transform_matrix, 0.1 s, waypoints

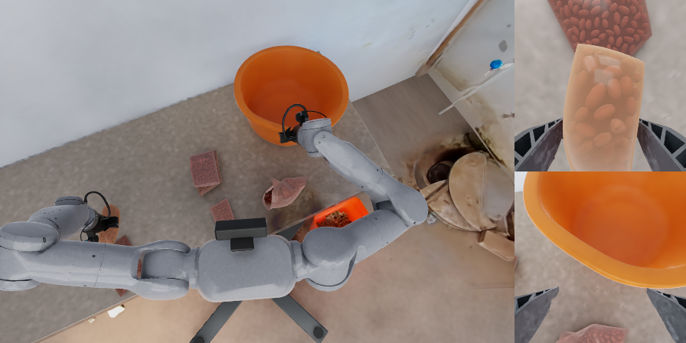R 445 -192 297, 52 10 -85, 15 -99 -2, 82. L 195 537 114, 1 -1 -100, -12 99 -1, 62. Camera -36 -33 1209, 35 -1 -94, -7 -100 -1
right matrix: 0.841 0.154 0.518 0.445 0.121 -0.988 0.097 -0.192 0.527 -0.019 -0.850 0.297; gripper: 0.082
left matrix: -0.993 -0.116 0.011 0.195 -0.116 0.993 -0.012 0.537 -0.009 -0.013 -1.000 0.114; gripper: 0.062

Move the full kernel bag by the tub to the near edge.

left matrix: -0.984 -0.177 -0.002 0.098 -0.177 0.984 0.005 0.607 0.001 0.005 -1.000 0.116; gripper: 0.048
